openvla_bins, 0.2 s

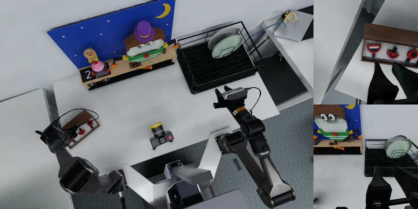R 287 -64 863, -28 -68 68, 95 -32 7, 35. L -434 170 997, -6 22 97, 66 -72 20, 34. Camera 1080, 0 -28 -96

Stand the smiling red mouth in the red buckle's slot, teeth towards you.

128 128 128 128 128 128 88 124 131 128 125 130 123 82
